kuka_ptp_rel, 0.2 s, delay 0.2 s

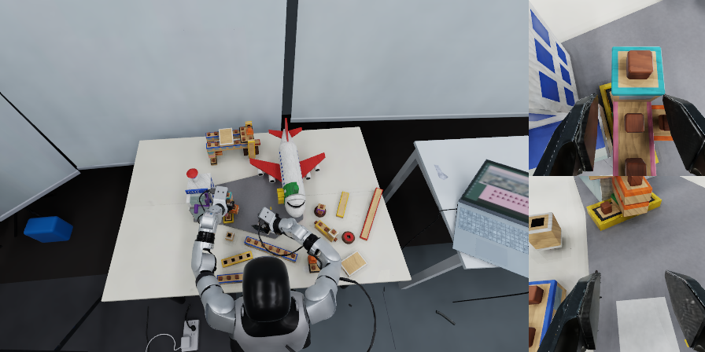R joints -59 -34 52 19 47 21 19, 371 21 54, 44 75 -50, 86 -51 0, 52. L joints -70 36 -24 35 -44 59 -1, 458 144 89, 68 -20 -70, -28 -96 0, 53. Camera -83 6 1153, 52 -3 -85, -9 -100 -2

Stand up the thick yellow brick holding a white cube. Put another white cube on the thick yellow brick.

R: PTP_REL {A1 -1.78, A2 -5.44, A3 -3.34, A4 -7.42, A5 5.55, A6 6.16, A7 -1.51}
R: GRIP(52.8)
L: PTP_REL {A1 4.32, A2 2.17, A3 7.15, A4 -12.04, A5 -6.35, A6 8.37, A7 8.02}
L: GRIP(53.5)
